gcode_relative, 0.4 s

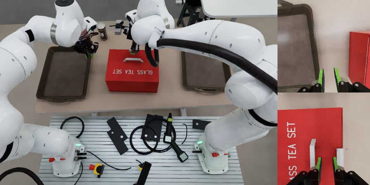R 459 6 188, 2 26 -96, 100 -8 0, 28. L 447 246 176, 0 0 -100, -1 -100 0, 25. Camera -151 -9 959, 42 0 -91, -4 -100 -1

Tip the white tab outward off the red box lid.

T1 G91 G1 X-0.2 Y-0.5 Z-24.1 A-0.4 B0.1 C-0.3 S27.8
T2 G91 G1 X0.0 Y0.0 Z0.0 A0.0 B0.0 C0.0 S25.3
